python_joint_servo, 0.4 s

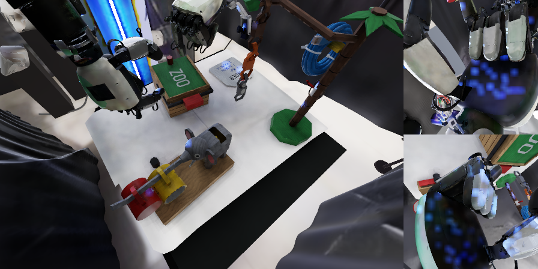R joints -9 -55 48 -17 -57 51, 357 -65 130, -6 93 -37, -44 30 84, 56, tips 12 111 79, 15 29 84, 15 73 13, 34 72 4, 50 73 -9. L joints 32 -48 46 72 -32 7, 291 67 111, -57 -28 -78, 32 -94 11, 43, tips 34 -110 69, 34 -40 71, 19 -73 9, 32 -72 -5, 47 -70 -19. Camera 668 -182 402, -41 33 -85, 60 80 2
right.servo_j([-0.159, -0.954, 0.845, -0.300, -1.002, 0.892])
right.gripper.move(0.056)
right.move_thumb(0.012, 0.111, 0.079)
right.move_index(0.015, 0.029, 0.084)
right.move_middle(0.015, 0.073, 0.013)
right.move_ring(0.034, 0.072, 0.004)
right.move_little(0.050, 0.073, -0.009)
left.servo_j([0.556, -0.840, 0.795, 1.253, -0.562, 0.120])
left.gripper.move(0.043)
left.move_thumb(0.034, -0.110, 0.069)
left.move_index(0.034, -0.040, 0.071)
left.move_middle(0.019, -0.073, 0.009)
left.move_ring(0.032, -0.072, -0.005)
left.move_little(0.047, -0.070, -0.019)

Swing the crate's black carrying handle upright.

right.servo_j([-0.144, -1.156, 1.011, -0.451, -0.942, 0.728])
right.gripper.move(0.054)
right.move_thumb(0.012, 0.112, 0.079)
left.servo_j([0.686, -0.755, 0.744, 0.654, -0.411, 0.559])
left.gripper.move(0.048)
left.move_thumb(0.035, -0.109, 0.069)
